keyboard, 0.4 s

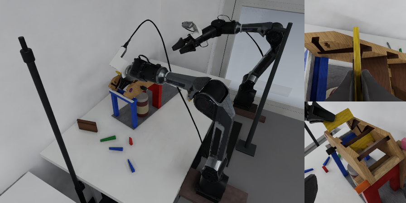R 128 458 967, -87 35 -36, -27 28 92, 88. L -111 501 794, -31 59 75, 51 -56 65, 6. Camera 775, 0 63 78, 100 0 0

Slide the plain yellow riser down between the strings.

L> d3 f5 w4 x6
